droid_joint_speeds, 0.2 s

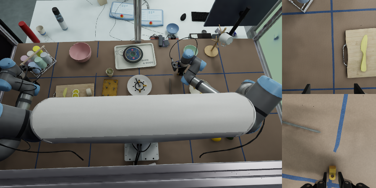R joints 51 -62 76 -71 123 -51, 597 -376 25, 0 0 -100, 98 18 0, 28. L joints -87 -80 -104 -80 -135 4, 390 809 215, -13 2 -99, -4 -100 -2, 88. Camera -165 23 1438, 37 -2 -93, -4 -100 1

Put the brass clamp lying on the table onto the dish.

[-0.01, 0.00, -0.02, 0.02, 0.00, 0.01, 0.68, 0.00, 0.00, 0.00, 0.00, 0.00, 0.00, 0.00]
